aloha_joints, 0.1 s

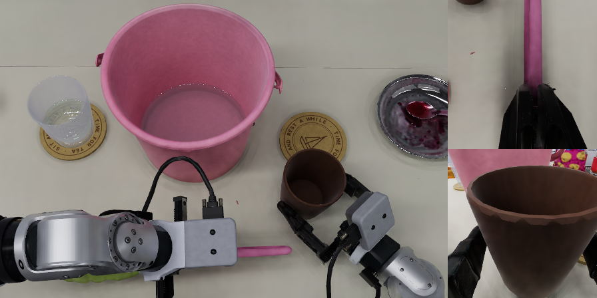R joints -30 -58 70 30 78 -48 34, 323 -165 52, 71 70 -9, 70 -71 -2, 72. L joints -68 37 -58 -27 -63 73 -2, 233 -31 58, 17 -51 -85, -99 -9 -14, 5. Camera 82 -59 693, 42 2 -91, 4 -100 0
[-1.193, 0.653, -1.009, -0.477, -1.093, 1.281, -0.042, 0.06, -0.528, -1.005, 1.229, 0.516, 1.356, -0.840, 0.590, 0.87]

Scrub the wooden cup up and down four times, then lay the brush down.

[-1.229, 0.677, -0.843, -0.533, -1.272, 1.387, 0.036, 0.00, -0.532, -1.035, 1.231, 0.467, 1.345, -0.832, 0.562, 0.39]
